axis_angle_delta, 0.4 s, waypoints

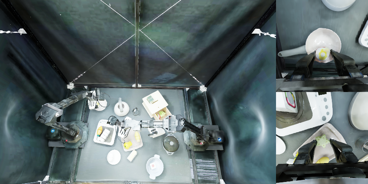R 44 89 25, 7 17 -98, 92 -39 -1, 44. L 248 326 30, 1 -23 -97, -99 -12 2, 51. Camera -219 -10 1237, 44 0 -90, 2 -100 1

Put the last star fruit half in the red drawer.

right position: 0.2 -1.0 3.5; rotation: -0.06 0.87 0.49 0.6; gripper: 0.0
left position: -0.3 -0.2 3.7; rotation: 0.58 0.80 0.12 0.3; gripper: 1.0
